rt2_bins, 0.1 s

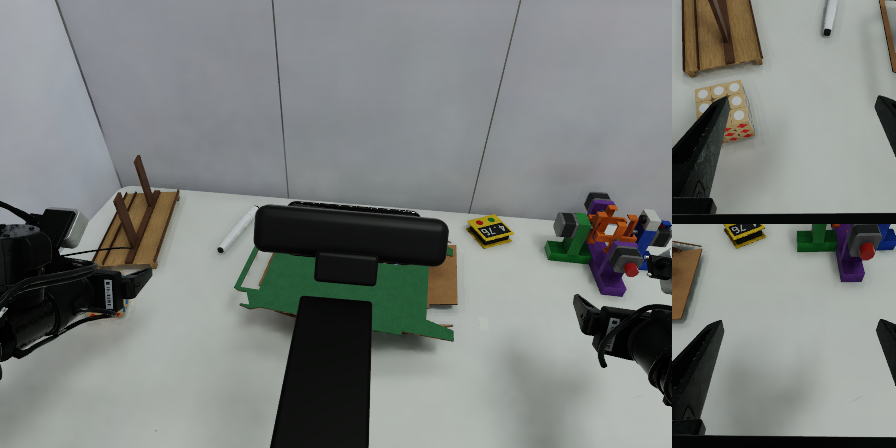R 244 -336 170, 92 -4 -39, -5 -100 -1, 94. L 239 327 152, 89 0 -45, 1 -100 0, 91. Camera -154 -37 593, 77 10 -63, 13 -99 0

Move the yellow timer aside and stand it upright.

0 137 130 124 128 131 130 0 138 126 125 128 132 127 21
